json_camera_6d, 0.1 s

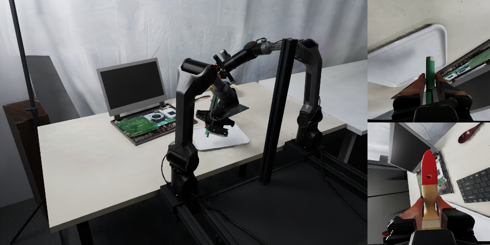R 135 -223 1326, -81 50 30, 58 60 55, 25. L 112 16 1180, -25 45 86, -95 -28 -13, 18. Camera 665, 0 -88 -48
{"right": {"position": [0.135, -0.223, 1.326], "rotation": [-0.096, -0.625, 0.774, 0.578, 0.598, 0.555], "gripper": 0.025}, "left": {"position": [0.112, 0.016, 1.180], "rotation": [-0.185, 0.845, -0.501, -0.950, -0.284, -0.127], "gripper": 0.018}}

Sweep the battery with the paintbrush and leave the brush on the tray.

{"right": {"position": [0.130, -0.230, 1.316], "rotation": [-0.101, -0.646, 0.756, 0.555, 0.594, 0.582], "gripper": 0.000}, "left": {"position": [0.115, 0.018, 1.181], "rotation": [-0.190, 0.846, -0.498, -0.953, -0.282, -0.115], "gripper": 0.000}}
